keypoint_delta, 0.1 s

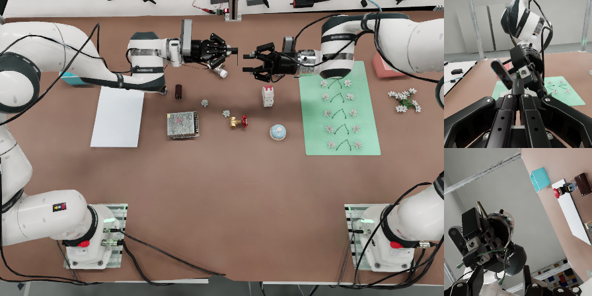R 61 780 581, -100 0 2, -1 90 -44, 46. L 21 747 606, 100 0 -1, -1 8 -100, 3. Camera 1032, -3 94 33, 100 3 0

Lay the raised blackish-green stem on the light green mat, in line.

R500500500500504498500496502 L499499500500501504500502495
